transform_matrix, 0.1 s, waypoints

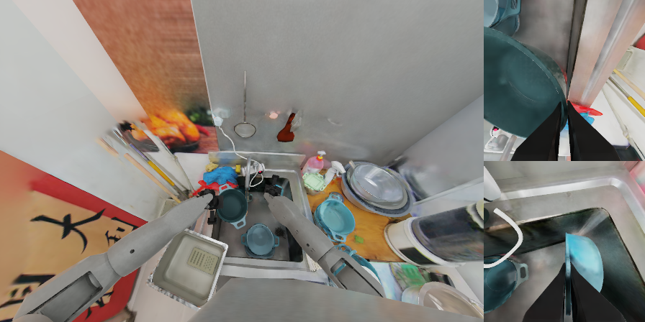R 585 -157 242, 57 -27 -78, -33 -94 9, 5. L 444 203 334, 25 -2 -97, -4 100 -3, 10. Base. Camera 161 57 1092, 62 0 -79, 1 -100 0
right matrix: 0.756 -0.327 0.566 0.585 -0.203 -0.940 -0.273 -0.157 0.622 0.091 -0.778 0.242; gripper: 0.005
left matrix: -0.968 -0.040 0.247 0.444 -0.045 0.999 -0.016 0.203 -0.246 -0.026 -0.969 0.334; gripper: 0.010
base: 0.000 0.000 0.000

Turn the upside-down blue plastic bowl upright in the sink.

right matrix: 0.728 -0.360 0.584 0.579 -0.251 -0.932 -0.262 -0.156 0.638 0.044 -0.769 0.239; gripper: 0.000
left matrix: -0.970 -0.036 0.242 0.444 -0.041 0.999 -0.015 0.202 -0.242 -0.024 -0.970 0.334; gripper: 0.000
base: 0.000 0.000 0.001
